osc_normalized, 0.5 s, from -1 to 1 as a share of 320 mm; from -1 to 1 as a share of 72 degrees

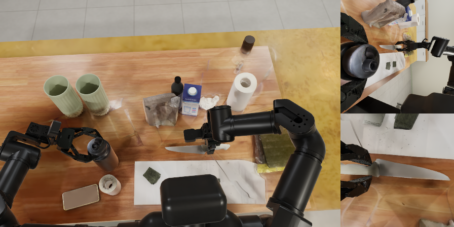R 384 -151 43, 0 1 -100, 100 6 0, 27. L 346 306 225, -15 -88 -44, -99 17 1, 74. Camera 8 52 1235, 43 -3 -90, -6 -100 0

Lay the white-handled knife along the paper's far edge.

[0.000, -0.004, -0.033, 0.000, 0.001, 0.007, 1.00, 0.000, 0.001, -0.018, 0.000, 0.000, 0.000, -0.18]
